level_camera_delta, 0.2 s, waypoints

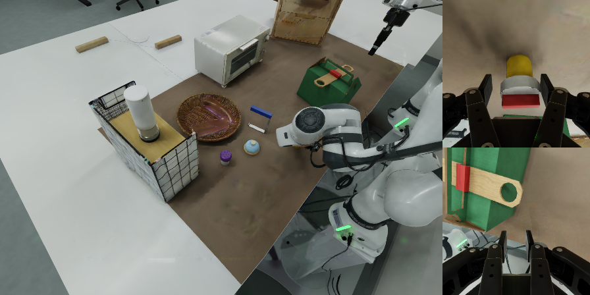R 696 478 879, -25 92 -31, 59 40 70, 26. L 368 679 517, 34 84 43, -77 -2 64, 60. Camera 716, 5 82 57, 100 -6 0

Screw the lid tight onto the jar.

R467494469501502499499 L497506501510502489501
